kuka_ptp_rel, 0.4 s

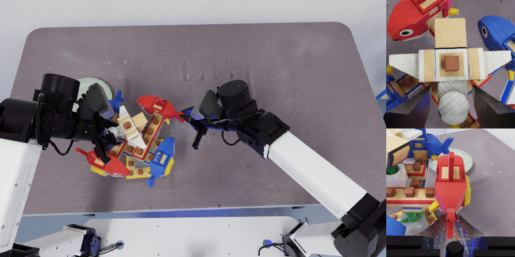R joints 36 88 74 -20 -24 -17, 318 25 244, 35 79 -51, 92 -40 1, 8. L joints -12 77 90 -82 24 46, 254 185 268, 24 -46 -86, -88 -48 1, 44. Camera 2 5 866, 41 -1 -91, 0 -100 1

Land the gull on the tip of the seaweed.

R: GRIP(0.0)
L: PTP_REL {A1 5.26, A2 0.80, A3 8.55, A4 -9.12, A5 -0.60, A6 3.65}
L: GRIP(44.1)
